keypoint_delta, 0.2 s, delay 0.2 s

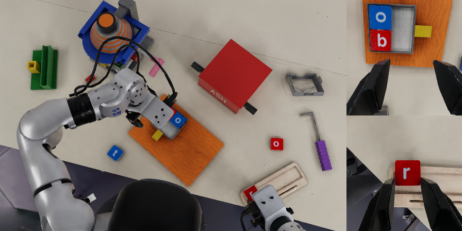R 196 873 7, -29 79 54, 85 -4 52, 29. L -59 839 202, 22 96 -18, -62 -1 -79, 52. Camera 911, 0 97 23, 100 0 0

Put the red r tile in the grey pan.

R491502520501500497472496495 L429507476530484473535483480
